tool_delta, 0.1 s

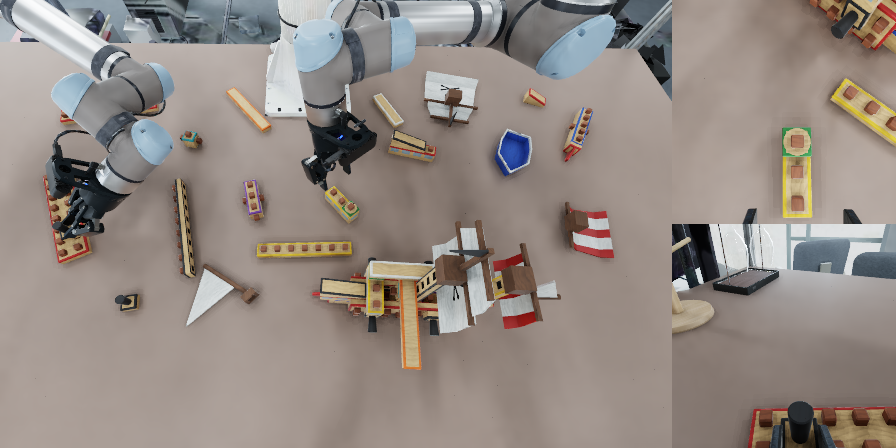R -562 650 279, -75 53 -39, -46 0 89, 31. L 28 604 396, 14 98 -16, -76 0 -65, 68. Camera 704, 4 91 42, 100 -5 0

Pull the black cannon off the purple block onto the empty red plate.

R498500502500500500470 L500500500500500500499
